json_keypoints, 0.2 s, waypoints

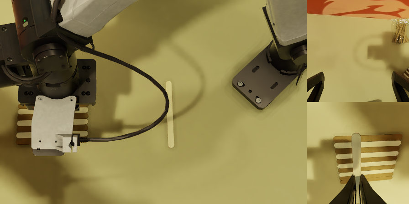R 179 12 52, 5 8 -100, 66 74 10, 8. L 275 355 309, 48 0 -88, 1 -100 1, 98. Camera -88 74 737, 24 -22 -94, -69 -72 0
{"right": {"points": [172.6, 1.5, 171.3, 169.6, 1.0, 50.5, 188.5, 22.1, 53.3]}, "left": {"points": [218.0, 355.1, 414.3, 276.1, 296.1, 309.3, 274.5, 414.3, 308.5]}}

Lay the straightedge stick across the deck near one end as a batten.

{"right": {"points": [171.6, 0.9, 173.2, 170.4, 3.2, 52.7, 186.5, 21.2, 55.3]}, "left": {"points": [218.0, 355.1, 414.5, 276.1, 296.1, 309.4, 274.6, 414.3, 308.7]}}
